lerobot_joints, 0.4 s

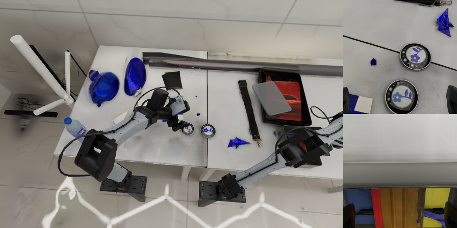R joints -61 137 127 -78 1 29, 231 -644 73, 1 -4 -100, -100 -1 -1, 88. L joints -27 84 52 -12 34 28, 300 -32 155, 28 -77 -57, -94 -34 0, 93. Camera -137 0 931, 50 3 -87, 8 -100 0
{"right_j1.pos": -60.7, "right_j2.pos": 136.9, "right_j3.pos": 127.2, "right_j4.pos": -77.9, "right_j5.pos": 0.5, "right_j6.pos": 28.6, "right_grip.pos": 89, "left_j1.pos": -27.2, "left_j2.pos": 83.6, "left_j3.pos": 52.3, "left_j4.pos": -12.2, "left_j5.pos": 34.0, "left_j6.pos": 27.9, "left_grip.pos": 95}

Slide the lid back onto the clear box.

{"right_j1.pos": -52.8, "right_j2.pos": 122.3, "right_j3.pos": 114.3, "right_j4.pos": -72.0, "right_j5.pos": 8.2, "right_j6.pos": 21.4, "right_grip.pos": 84, "left_j1.pos": -27.2, "left_j2.pos": 83.6, "left_j3.pos": 52.3, "left_j4.pos": -12.2, "left_j5.pos": 34.0, "left_j6.pos": 27.9, "left_grip.pos": 95}
